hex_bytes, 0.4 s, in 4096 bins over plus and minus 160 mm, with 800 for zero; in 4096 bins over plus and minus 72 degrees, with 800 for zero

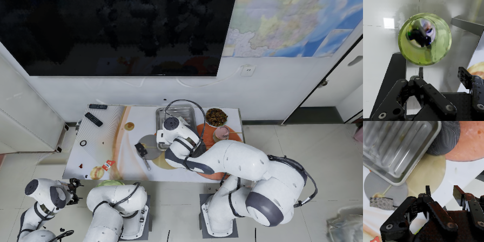R -9 1031 453, 6 99 10, 67 3 -74, 47. L -571 1201 241, 18 97 14, -12 -12 99, 66. Camera 1797, 2 85 53, 100 -2 0

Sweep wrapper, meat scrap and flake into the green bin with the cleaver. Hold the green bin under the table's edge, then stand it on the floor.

6C876A8BA8198456F37778BA61B8D880B81087D4EA
